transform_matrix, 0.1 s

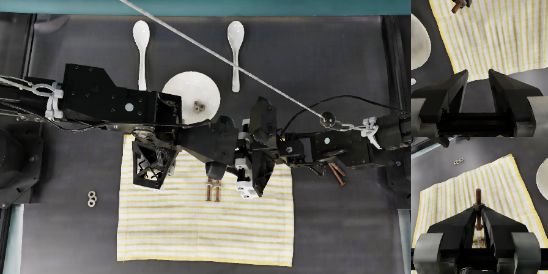R -12 -2 101, -3 91 -42, 93 -12 -33, 4. L -13 86 156, -1 -1 -100, -98 19 1, 24. Camera -162 6 797, 27 1 -96, 2 -100 -1
right matrix: 0.354 0.935 -0.027 -0.012 0.398 -0.125 0.909 -0.002 0.846 -0.333 -0.416 0.101; gripper: 0.004
left matrix: -0.186 -0.982 -0.008 -0.013 -0.982 0.186 -0.008 0.086 0.009 0.006 -1.000 0.156; gripper: 0.024

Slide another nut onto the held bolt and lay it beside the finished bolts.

right matrix: 0.469 0.882 -0.045 -0.022 0.485 -0.215 0.848 -0.009 0.738 -0.420 -0.528 0.099; gripper: 0.000
left matrix: -0.279 -0.960 -0.009 -0.022 -0.960 0.279 -0.009 0.110 0.011 0.006 -1.000 0.152; gripper: 0.025
